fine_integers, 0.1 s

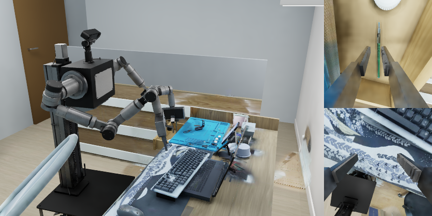R 598 -171 103, 20 6 -98, 27 -96 -1, 67. L 538 309 -36, 12 1 -99, -99 -9 -12, 19. Base. Camera 943 -1485 809, -25 90 -34, 96 27 0
59823,-17091,10263,-30590,-4265,-3290,6666,53779,30915,-3621,-22498,20584,-1299,1873,0,0,0

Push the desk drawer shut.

59822,-17091,10262,-30596,-4293,-3293,6690,53742,30932,-2365,-22498,20570,-1286,1868,1,6,-4
